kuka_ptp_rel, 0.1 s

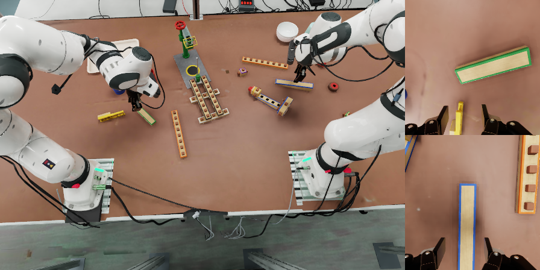R joints -4 6 6 -147 -3 152 -68, 445 -500 77, -1 0 -100, 96 -29 -1, 58. L joints -35 4 -4 -147 20 132 12, 320 328 84, -4 35 -94, -92 -37 -10, 50. Camera -257 11 1030, 39 -1 -92, -5 -100 -1

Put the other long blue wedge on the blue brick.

R: GRIP(57.5)
L: PTP_REL {A1 0.54, A2 -0.08, A3 0.72, A4 -0.55, A5 0.50, A6 -0.88, A7 1.76}
L: GRIP(49.5)
